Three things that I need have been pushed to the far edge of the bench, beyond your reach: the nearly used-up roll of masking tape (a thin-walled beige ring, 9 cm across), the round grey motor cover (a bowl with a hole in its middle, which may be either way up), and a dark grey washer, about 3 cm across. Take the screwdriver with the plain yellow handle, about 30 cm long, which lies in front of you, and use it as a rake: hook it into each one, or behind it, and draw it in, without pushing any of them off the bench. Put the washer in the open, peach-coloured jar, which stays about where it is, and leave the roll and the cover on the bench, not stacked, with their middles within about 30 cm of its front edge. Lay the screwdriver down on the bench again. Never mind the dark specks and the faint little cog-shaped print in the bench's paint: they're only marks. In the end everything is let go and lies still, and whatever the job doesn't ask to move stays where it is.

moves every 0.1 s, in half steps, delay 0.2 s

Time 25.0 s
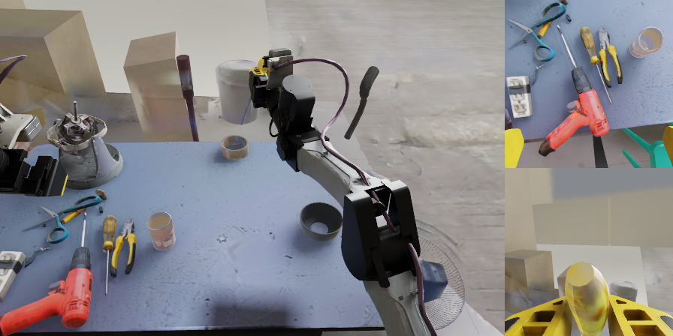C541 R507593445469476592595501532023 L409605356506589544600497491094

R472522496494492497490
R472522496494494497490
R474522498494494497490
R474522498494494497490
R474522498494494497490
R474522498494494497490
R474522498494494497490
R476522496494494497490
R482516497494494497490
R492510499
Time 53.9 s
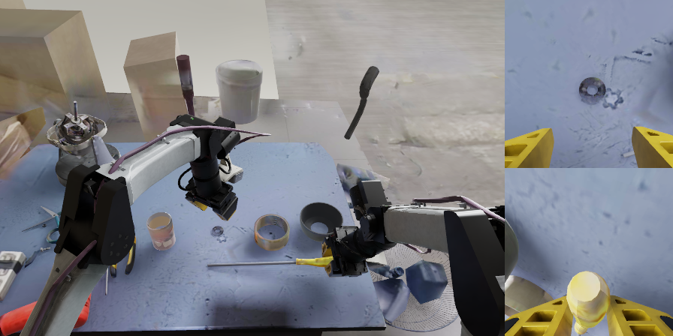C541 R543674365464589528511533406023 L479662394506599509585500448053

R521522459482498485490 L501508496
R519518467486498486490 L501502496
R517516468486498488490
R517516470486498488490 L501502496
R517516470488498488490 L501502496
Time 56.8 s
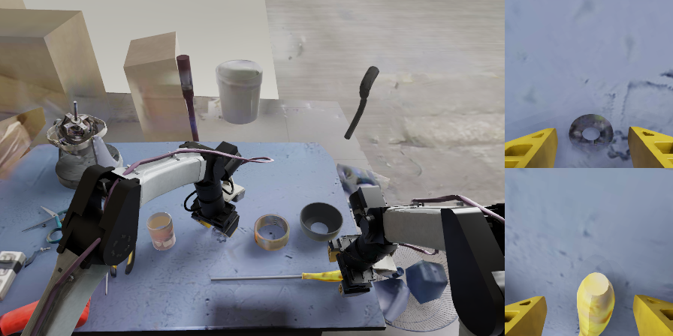C541 R548677361476595521516525405060 L480678395507599510585500448048

R483492489494504513500 L494516497
R483492491494504513500 L495516495
R481492491494504513500 L495516495
R481492491494504513500 L495516495
R481492491494504513500 L495514495
R483492491494504513500 L495516495
R483492491494504513500 L495516495
R481492491494504513500 L495516495
R481492491494504513500 L495510495498500502495
R481492491494504513500 L495504495498500502495
R483492491494504513500 L495504495498500502494
R483492491494504513500 L495504495498500502494
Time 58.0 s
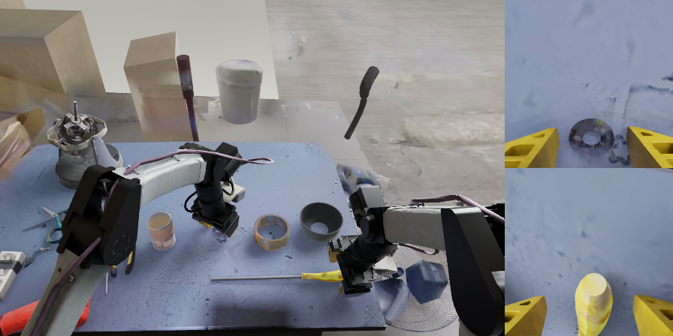C541 R548677361476595521516525405060 L480679395507599511585500448044

R483494491494504513500 L494504497500500502494
R481492491494504513500 L494504497500500502494
R481492491494504513500 L494504497500500502494
R481492491494504513500 L495506495500500502494
R483492491494504513500 L495504495498500502494
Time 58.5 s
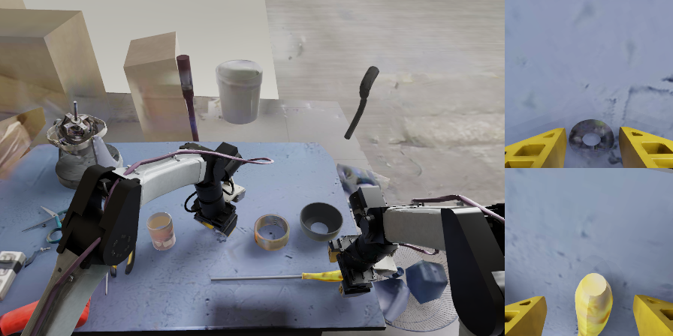C541 R548677361476595521516525405060 L480679395507599511585500448033

R483492491494504513500 L495504495498500502494
R481492491494504513500 L495504495498500502495
R481492491494504513500 L495504495
R481492491494504513500 L495504495
R488474486494504513500 L493476495498500502507
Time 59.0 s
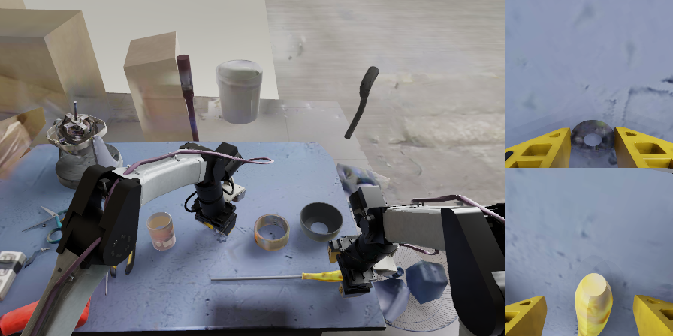C541 R548677361476595521516525405060 L480679395507599511585500448029

R493456483494504513500 L493448495
R501424478496504514500 L485404494502498500500
R504388488501504516500 L480366497507498497500
R508358501511504518500 L469342491509496495500
R495380517515504521500 L475362494509496495500
R494384509513502520500 L468352495511494494500
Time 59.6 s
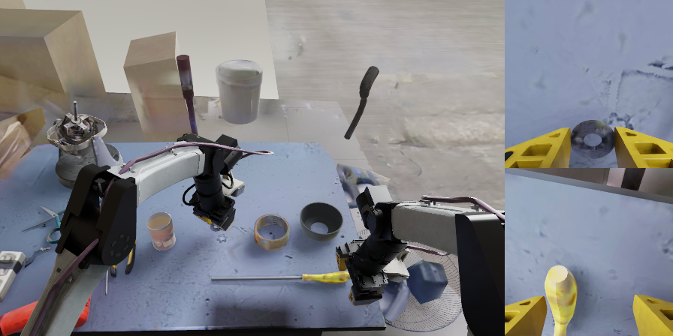C541 R553669354479597513516516403060 L479669394506599509585500448029

R492394501509502520500 L439368486505488497500
R496382501509502522500 L411374476500484500500
R488398512513502520500 L391404471496480501500
R479424517515502523500 L393432471496480501500
R471450516513502522500 L408464469493482503500
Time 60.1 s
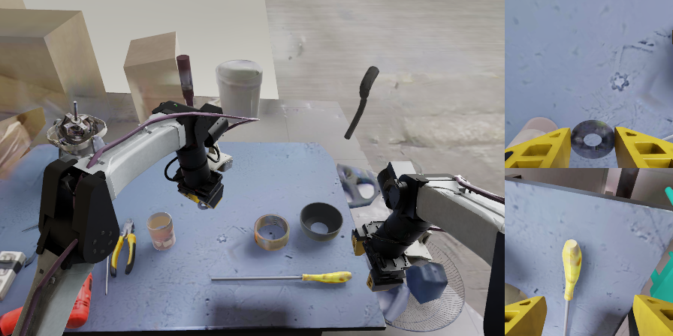C541 R558654352480597513517517403060 L470649393507599512589500454029

R471458520513504522500 L433482473491486503500
R470458526517504523500 L449488480496490501500
R469458528517504523500 L456484483498490502500
R469458530519504523500 L458478485500492500500
R469458530519504523500 L464470494504492499500
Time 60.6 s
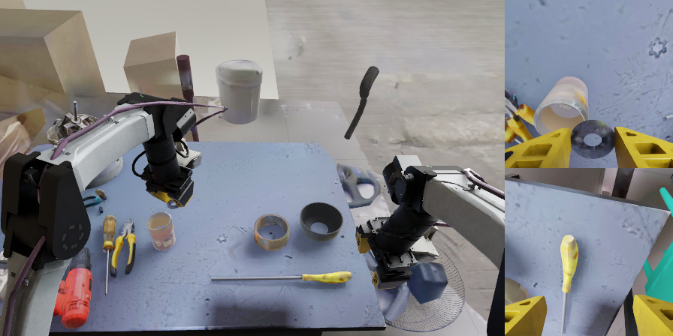C541 R558653350480597511518514403060 L456649388502600505592500462029

R469458530519506523500 L467470493504492499500
R469458530519506523500 L471472493504494499500
R469458530519506523500 L473474494504494499500
R469458530519506523500 L473474494504494499500
R469458530519506523500 L472474496504494499500
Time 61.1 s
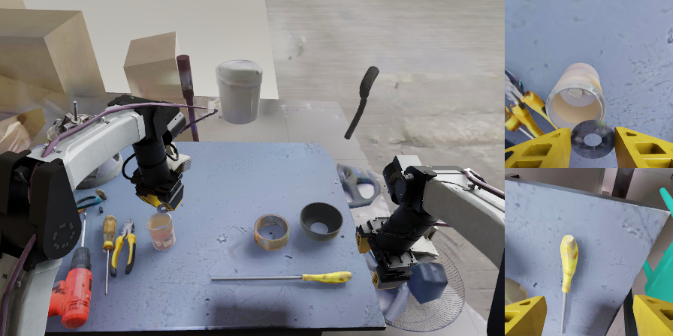C541 R558653350480597511518514403060 L452649387501600503594500465029

R471460528517504521500 L478470497506496499500
R476468525513504518500 L484470497507498497500
R481478519508502515500 L488470496507498497500
R483484516506502513500 L490470498507498497500
R486486514504500511500 L490470498507498497500
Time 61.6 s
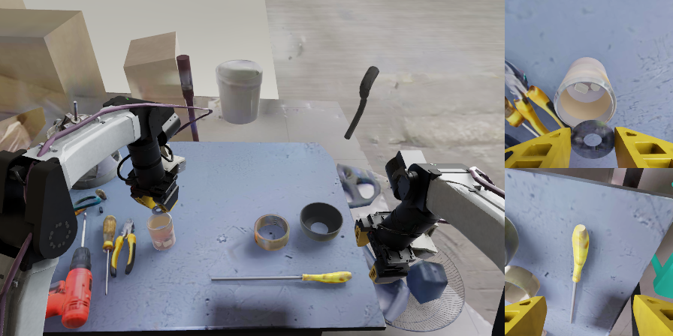C541 R556650352476596516515520403060 L449650387501600502594500467029

R486486514504500511500 L490470498507498497500
R486486512504500511500 L490470498507498497500
R486488512504500511500 L490470498507498497500
R486490510504500511500 L490470498507498497500
R486490510504500511500 L490472498506498499500
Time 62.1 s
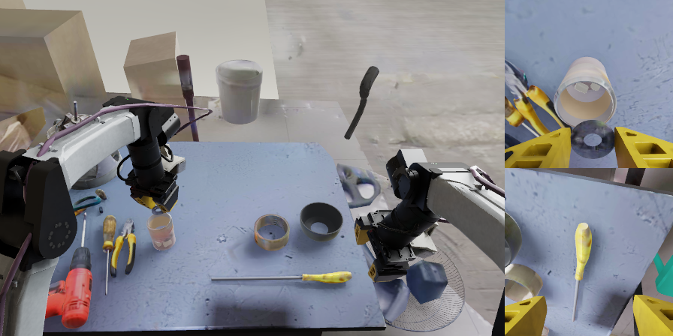C541 R556649352475596516515520403060 L449649387501600502594500467029

R486490510504500511500 L494482499
R486490510505500509500 L498496498
R486490510505500509500 L501506496
R489490508503500509500 L500506498
R489490508503500507500 L500506498
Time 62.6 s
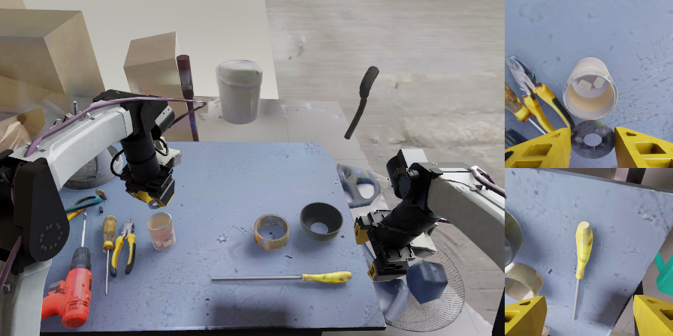C541 R556649353475595517515521403060 L448645387502600506595500468029

R489492508503500507500 L500506498
R491492509503500507500 L500506498
R489492508503500507500 L500506498
R491492509503500507500 L500506498
R491492509503500507500 L500504498
R491492509503500507500 L500506498
R491492509503500507500 L500504498
R491492509503500507500 L500506498
R491492507 L500504498
R493494505 L500504498
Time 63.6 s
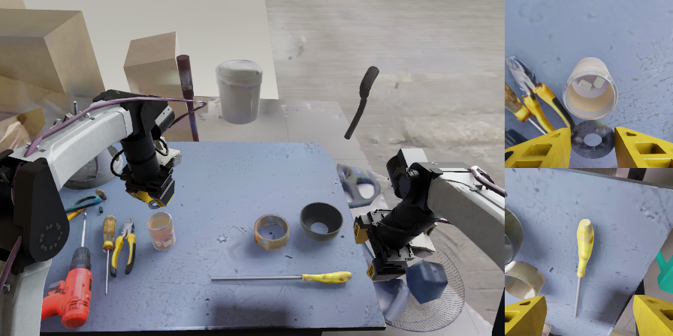C541 R555649353473595517514521403060 L448645387502600506595500468029

R495498503 L500504498
L500504498
L500506498
L500504498
L500504498
L500504498
L500504498
L500504498
L500504498
L500524500
L498544502
L499540504
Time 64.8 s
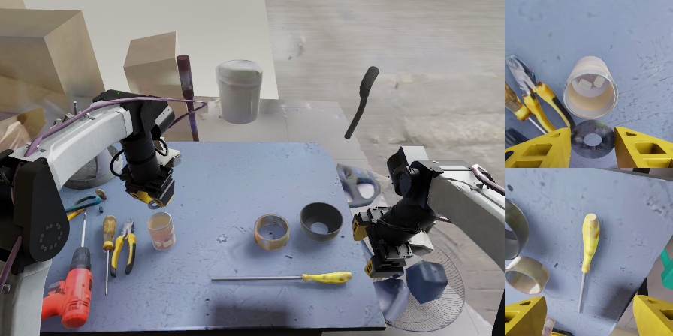C541 R555648354471594518513523404060 L448646386502600505595500468029

L502534511
L503526517509502497500
L502530514507502497500
L502524514507502497500
L503516517509500497500
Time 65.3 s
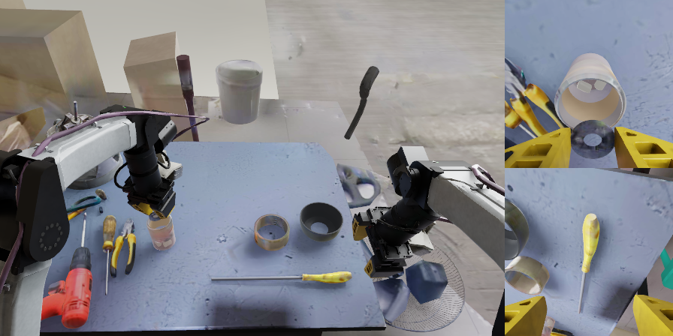C541 R555648354471594518513523404060 L447655385501600501595500468029

L502514514507500497500
L500514512506500499500
L500514510
L500516510
L500510510
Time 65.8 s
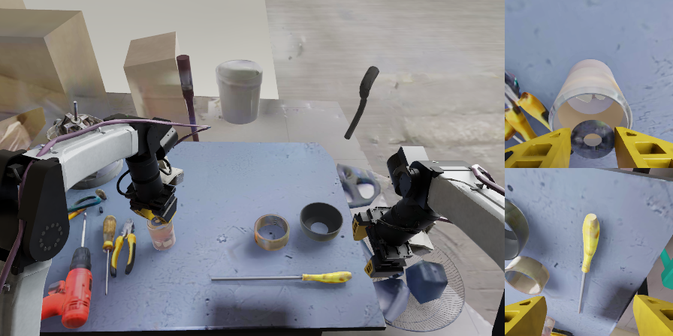C541 R555648354471594518513523404060 L447659386501600503595500468029

L500504510
L501502508
L499502506
L499500506
L499498506
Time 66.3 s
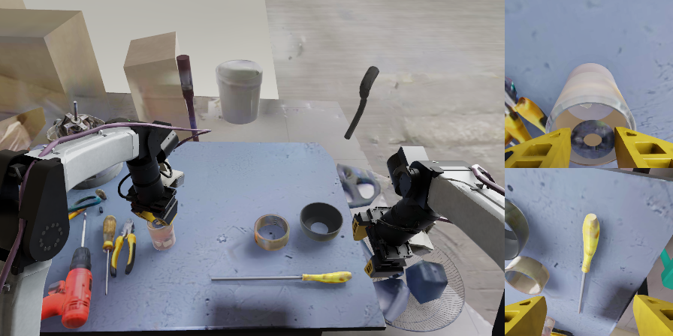C541 R555648354471594518513523404060 L447660386501600504595500468029

L499498506
L499498506
L499498506
L499498506
L499498506
L499498504
L499496504
hold
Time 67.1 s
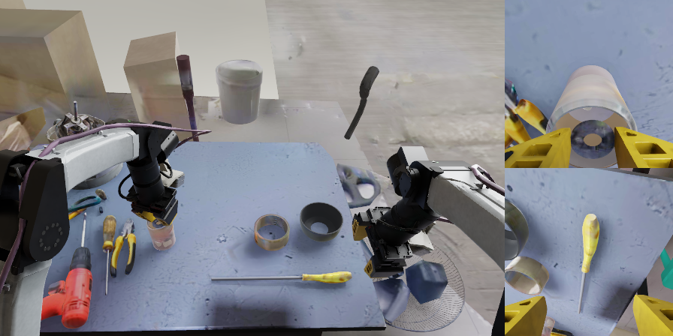C541 R555648354471594518513523404060 L448660386501600505595500468029

hold
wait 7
L500496502500500498514
L500494500500500498508
L500474500
L502460498
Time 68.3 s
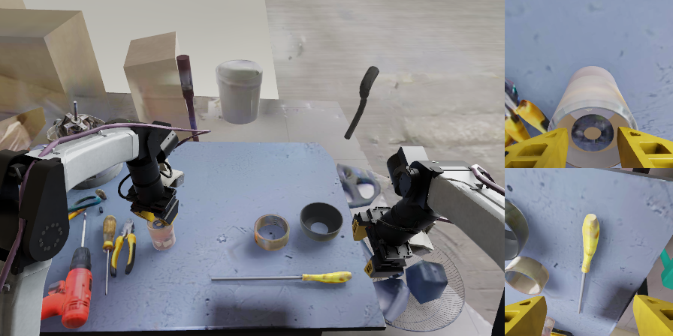C541 R555648354471594518513523404060 L447660387502600505595500468039

L502426498500502500511
L503406496498502500511
L500406488496502501519
L497418481491500503513
L494464475485500504507
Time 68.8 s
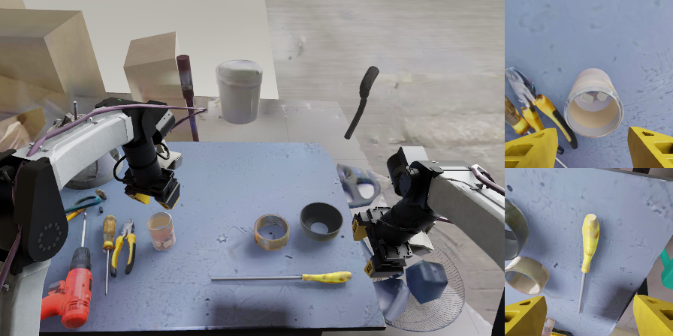C541 R555648354471594518513523404060 L448646390503599510595500468050

L494502475481500505500
L496534477479500507500
L498538486483500505500
L501532494487500504500
L502528498489500502500
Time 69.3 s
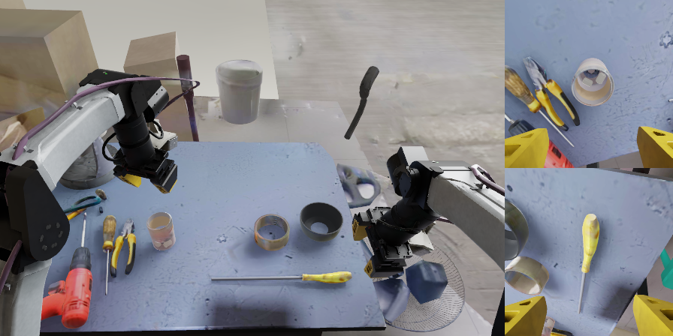C541 R555648354471594518513523404060 L447635388503599510595500468060

L502528498491500503500
L504526501491500503500
L504526501491500503500
L504526501492502501500
L504526503492500501500
L504528503494500501500
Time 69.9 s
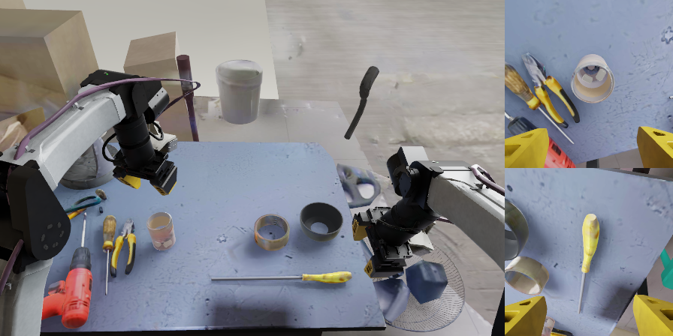C541 R555648354471594518513523404060 L447635387503600508595500468060

L504528503494500501500
L504528503492500501500
L504528501491500503500
L504528501491500503500
L504528501492500501500
L504528501492502501500
L504526501492500501500
L504528501492500501500
L504528501492500501500
L504528501492500501500
L504528501492500501500
L504528501492500501500
L504524501494500501500
L504518501
L502508500
L502506500
L502506498
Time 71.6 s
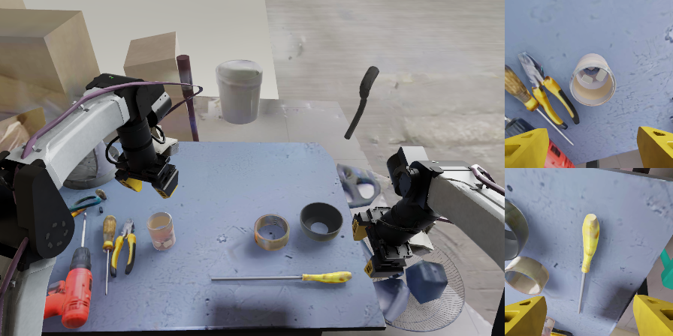C541 R555648354471594518513523404060 L447638387502600506595500468060

L502506498
L502506498
L502504498
L502504498
hold
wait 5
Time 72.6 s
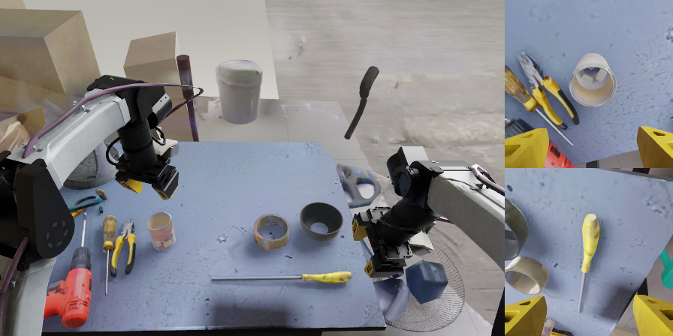C541 R555648354471594518513523404060 L447639387502600505595500468060

done
